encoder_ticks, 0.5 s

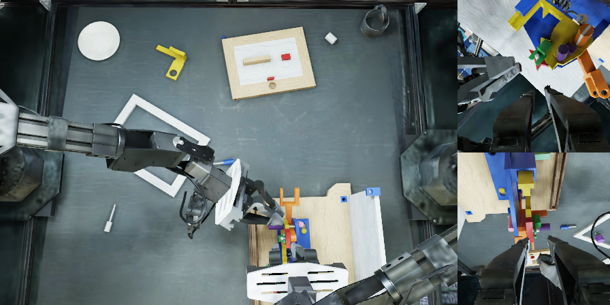R joints 33 16 -4 -20 88 -55, -150 -97 161, 38 4 -92, -3 100 3, 19. L joints 1 17 23 -117 33 -97, -95 -84 162, -48 -81 -35, 69 -10 -72, 10. Camera -122 3 857, 20 0 -98, 1 -100 0
2422,2228,2007,1826,3048,1420,19,2058,2247,2311,722,2422,940,10

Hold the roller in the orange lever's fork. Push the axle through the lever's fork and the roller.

2435,2225,1953,1830,3096,1410,19,2058,2247,2311,722,2422,940,9
